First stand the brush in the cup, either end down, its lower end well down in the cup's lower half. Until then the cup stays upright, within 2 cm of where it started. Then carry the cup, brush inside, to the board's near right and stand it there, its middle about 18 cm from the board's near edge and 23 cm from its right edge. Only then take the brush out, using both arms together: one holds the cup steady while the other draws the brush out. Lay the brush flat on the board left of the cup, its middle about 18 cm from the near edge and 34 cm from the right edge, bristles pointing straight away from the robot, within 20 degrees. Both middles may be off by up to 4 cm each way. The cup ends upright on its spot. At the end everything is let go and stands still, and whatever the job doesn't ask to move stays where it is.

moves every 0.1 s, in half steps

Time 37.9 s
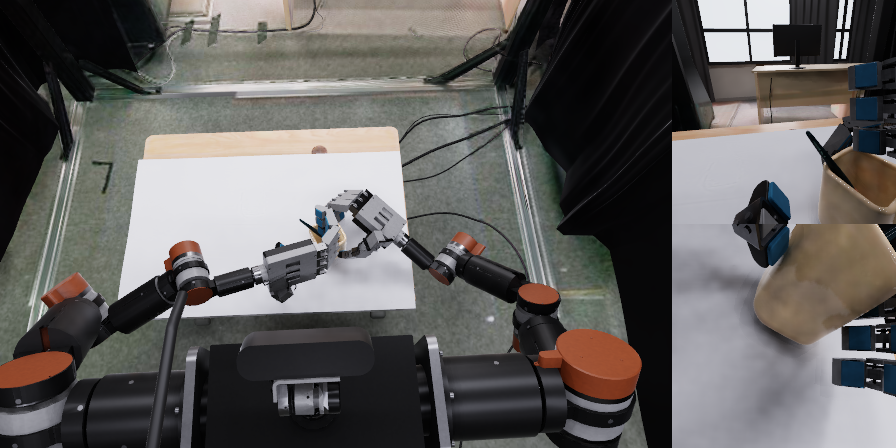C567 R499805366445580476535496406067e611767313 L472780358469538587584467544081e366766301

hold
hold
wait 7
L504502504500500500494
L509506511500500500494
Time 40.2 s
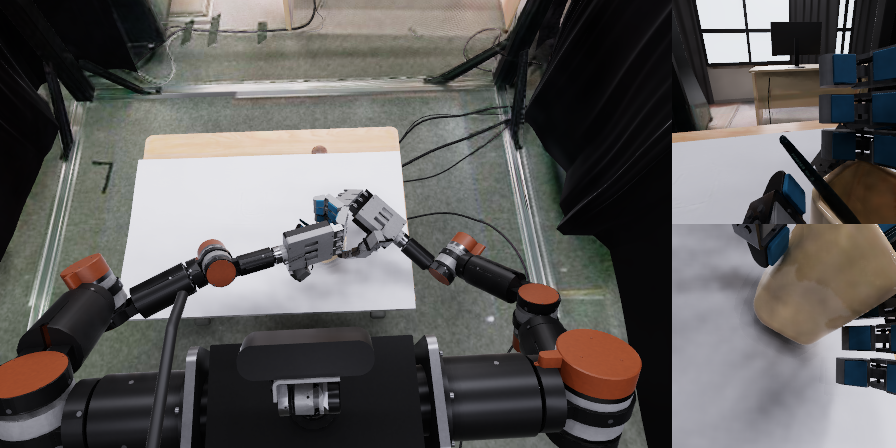C567 R499805366445580476535496406068e611767313 L481788373468536588584467544026e375760309

hold
hold
L500500502500500500488
L502500502500500500488
L502500500500500500489
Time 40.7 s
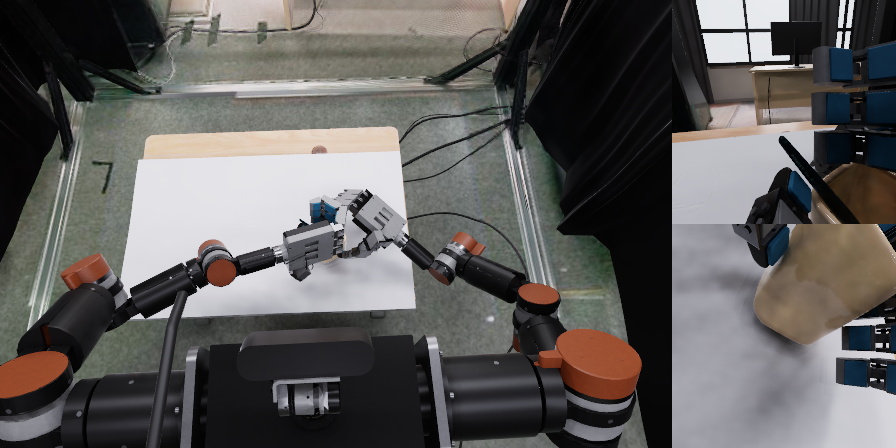C567 R499805366445580476535496406068e611767313 L481788373468536588584467544006e375760309

L500500500500500500486
hold
hold
hold
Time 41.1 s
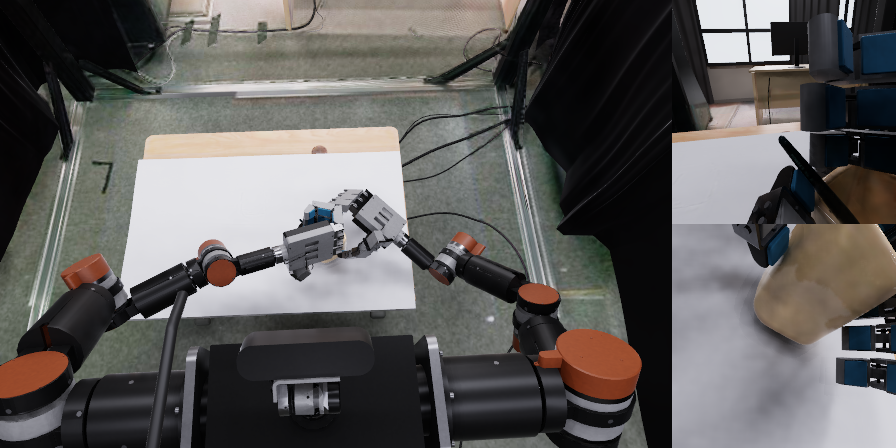C567 R499805366445580476535496406068e611767313 L481788373468536588584467544000e375760309

hold
hold
L500492502
L498484502
L492468502
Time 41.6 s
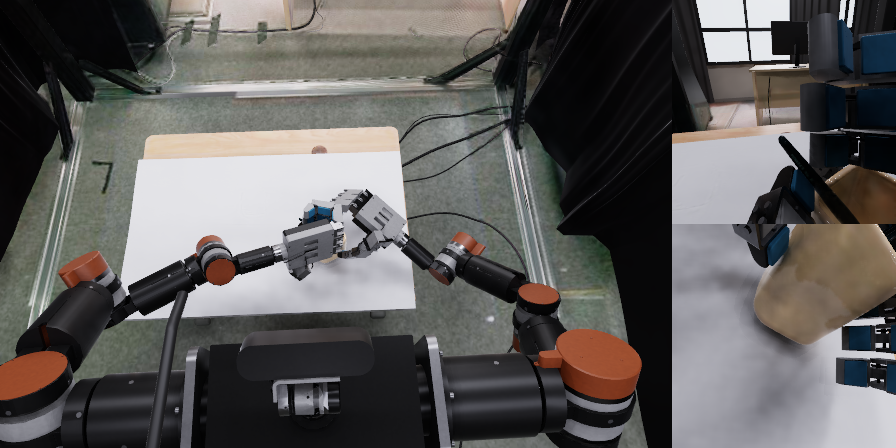C567 R499805366445580476535496406068e611767313 L481786373468537587583467544000e374758310

L488454503
L484434507
L482422507
L482416507
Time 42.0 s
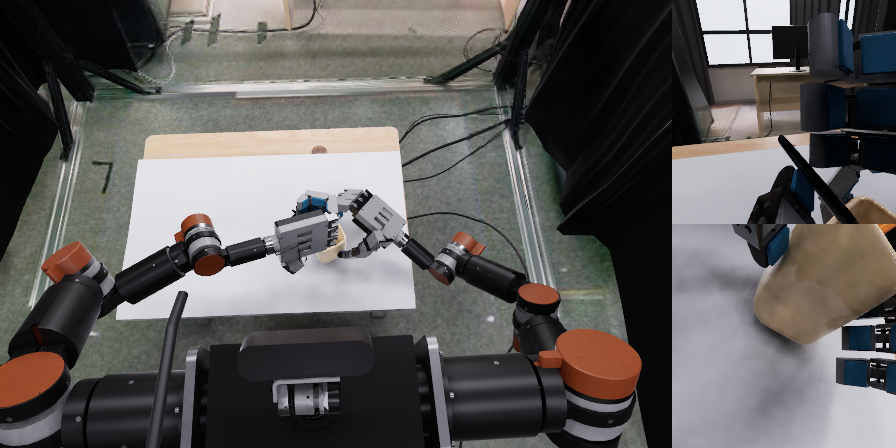C567 R499805366445580476535496406068e611767313 L477772373468537587584467544000e370752314

L482418507
L484430507e495484510
L488444505e500490506
L492464502
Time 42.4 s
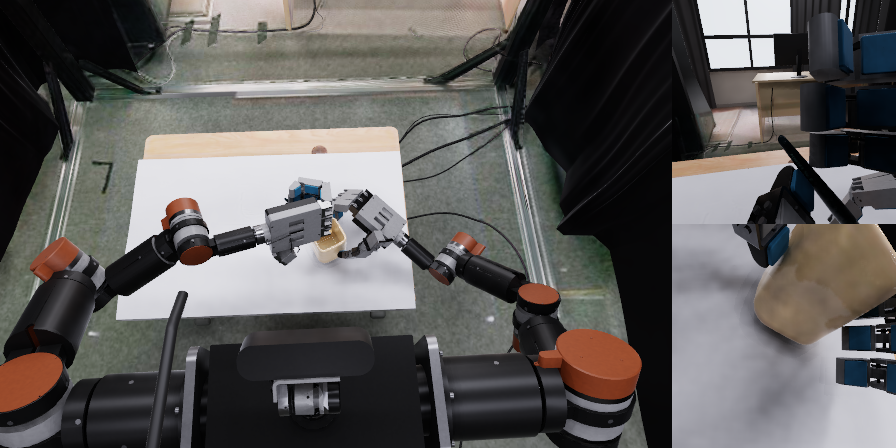C567 R499805366445580476535496406068e611767313 L474759374468537587584467544000e369748317

L494476502
L498488502
L500496502
hold
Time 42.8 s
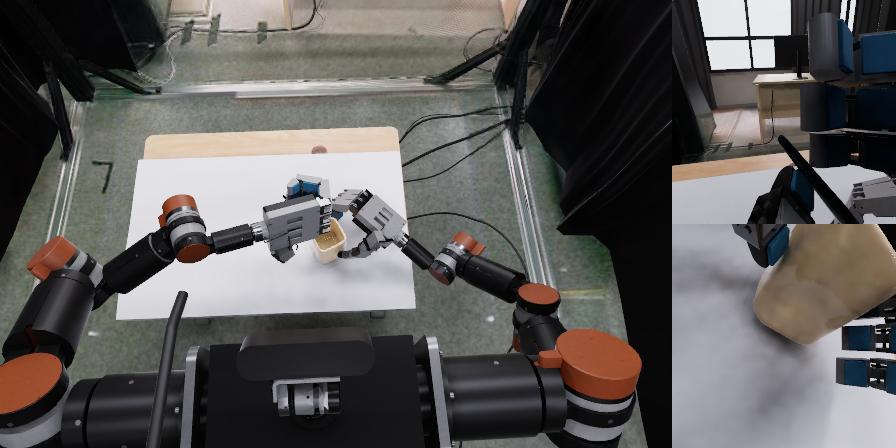C567 R499805366445580476535496406068e611767313 L474757374468536588584467544000e369746318

hold
R502500498500500500525 L500498500504502504500
R502500496500500500525 L498496502510502507500
R502500496500500500535 L498492504519506513500
R502500496500500500526 L498490506527510522500
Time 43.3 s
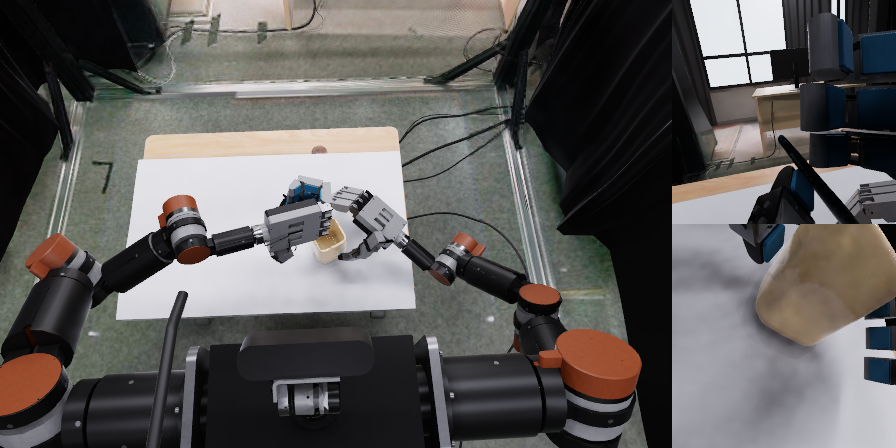C567 R500805366445580476535496406104e612767313 L474755375469524592588470537000e369745318

R510500499500502500512 L498490508534512530500
R518500503 L498490508540514536500e506490506
R536500508 L498492504542514540500e506496502
R551500511 L498498502542516540500
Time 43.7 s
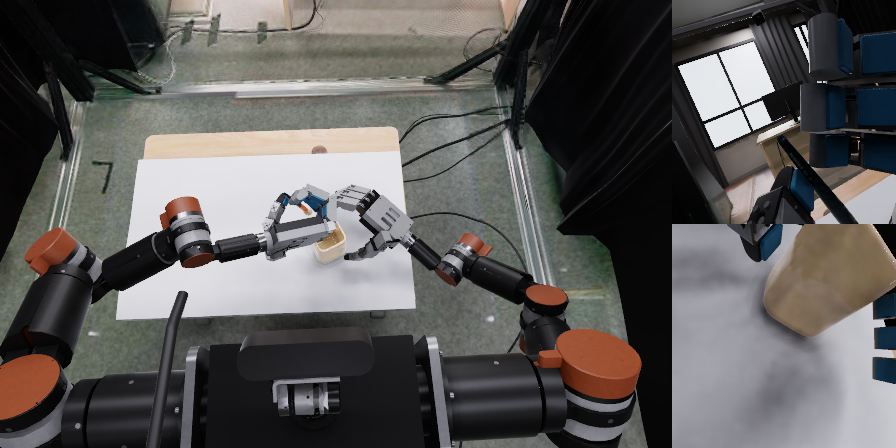C567 R505805367445580477534496406110e617767313 L473754377478486597597487520000e369741320

R567498516 L496500502542518542500
R577494518 L494504502540518544500
R585480523 L496508500540520544500e500502498
R587468525 L496512498540520544500e500514494
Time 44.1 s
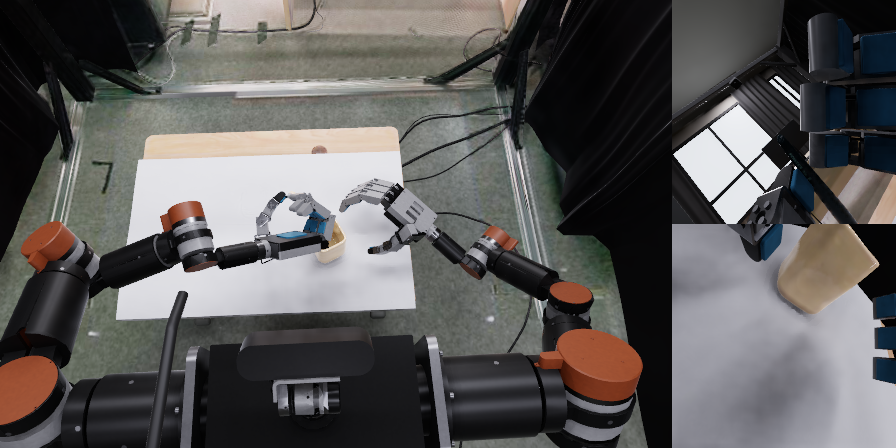C567 R522802371444580476534496406110e628762313 L472755377503453588598517506000e368738321

R581466525 L496520496534518544500
R573466522 L496520494533520546500
R551474515 L494520492533522548500e496500500
R533484510 L494524492533522548500e496510496
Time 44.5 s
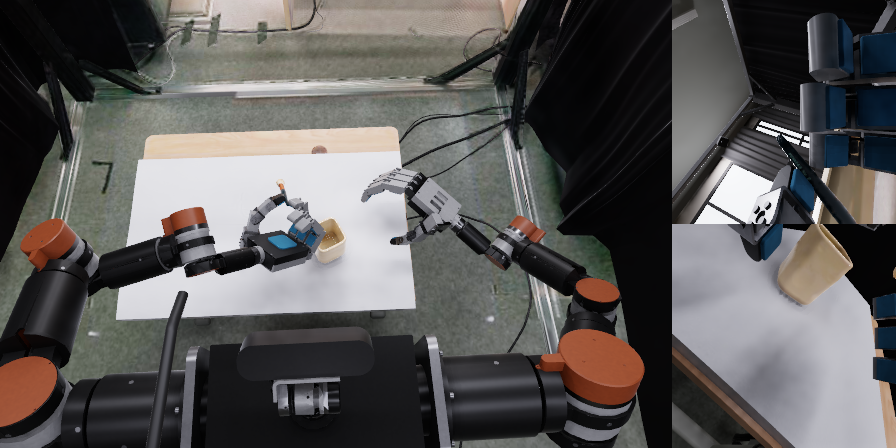C567 R535796374445580477534496406110e638756313 L471759375536438570586551500000e368736322

R516492505 L495530490529522548500
R504498500 L495532490529524550500
L495532490527526550500e498502500
L493534486525526552500e498514496
